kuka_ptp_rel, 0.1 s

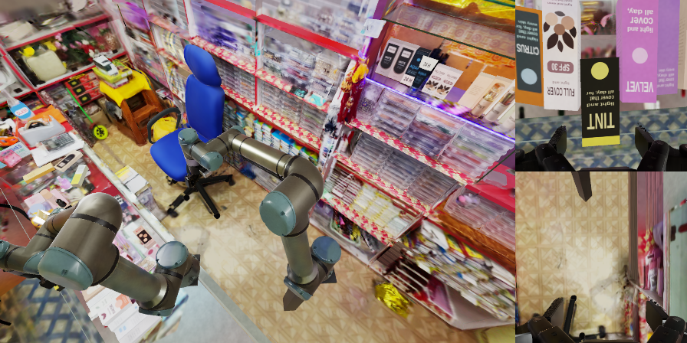R joints 134 -69 84 -102 -91 1, 347 219 198, -3 -4 -100, -69 72 0, 87. L joints 168 -78 116 -129 -90 -53, -26 820 78, 0 0 -100, -74 -67 0, 76. Camera -343 13 1201, 60 -5 -80, -4 -100 3

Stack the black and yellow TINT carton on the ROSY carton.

R: GRIP(87.6)
L: PTP_REL {A1 0.04, A2 1.45, A3 0.65, A4 -1.92, A5 -0.02, A6 -0.21}
